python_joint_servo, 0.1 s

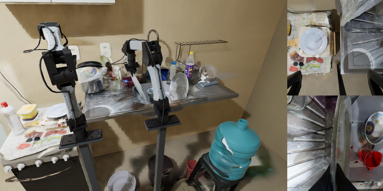R joints 15 113 107 -73 7 11, 411 -143 171, 21 -7 -97, 5 -100 8, 5. L joints 13 77 98 -84 6 12, 273 276 318, 46 0 -89, -1 -100 -1, 98. Camera -638 75 608, 83 -24 -50, -28 -96 0
right.servo_j([0.260, 1.974, 1.871, -1.274, 0.122, 0.185])
right.gripper.move(0.005)
left.servo_j([0.233, 1.348, 1.718, -1.474, 0.104, 0.215])
left.gripper.move(0.098)

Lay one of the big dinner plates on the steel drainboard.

right.servo_j([0.458, 1.951, 1.869, -1.510, 0.478, 0.179])
right.gripper.move(0.000)
